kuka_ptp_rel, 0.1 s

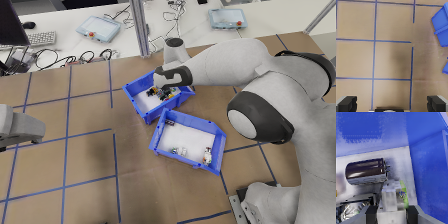R joints 27 48 -7 -93 10 139 46, 634 -120 69, -2 2 -100, 23 -97 -3, 28. L joints 1 -41 1 -154 -1 112 45, 328 373 387, 0 -2 -100, 3 -100 2, 78. Camera 152 9 799, 40 -9 -91, -21 -98 0

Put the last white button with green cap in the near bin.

R: PTP_REL {A1 0.02, A2 -0.35, A3 -0.03, A4 -0.13, A5 -0.05, A6 -0.25, A7 0.05}
R: GRIP(0.0)
